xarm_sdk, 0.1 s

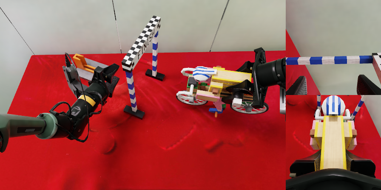R 330 -239 227, 28 59 -76, 95 -27 15, 31. L 411 104 182, 85 -51 -13, 7 -13 99, 51. Camera 13 -3 693, 52 3 -85, -1 -100 -4
right.set_servo_cartesian([329.6, -239.1, 227.0, 169.0, -39.5, 81.4])
right.set_gripper_position(266)
left.set_servo_cartesian([411.3, 103.5, 182.5, 97.5, -4.4, 58.2])
left.set_gripper_position(437)

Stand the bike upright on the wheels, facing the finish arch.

right.set_servo_cartesian([335.0, -254.1, 224.7, 177.9, -44.4, 68.3])
right.set_gripper_position(0)
left.set_servo_cartesian([411.3, 103.6, 182.2, 97.7, -4.3, 58.2])
left.set_gripper_position(441)
